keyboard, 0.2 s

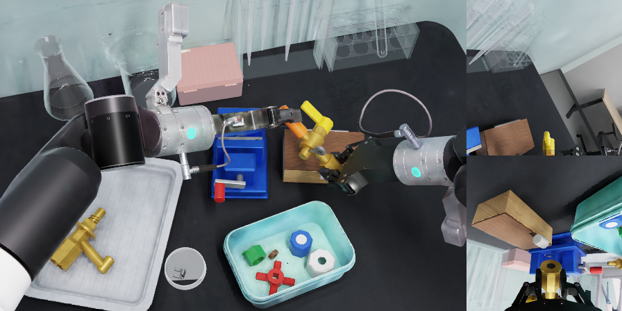R 146 736 442, -54 74 41, -55 6 -83, 23. L 75 674 482, 83 40 39, 53 -78 -33, 17. Camera 852, 0 85 53, 100 0 0

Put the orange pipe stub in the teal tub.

R> a1 r1 x13 L> a10 r10 w6 x13
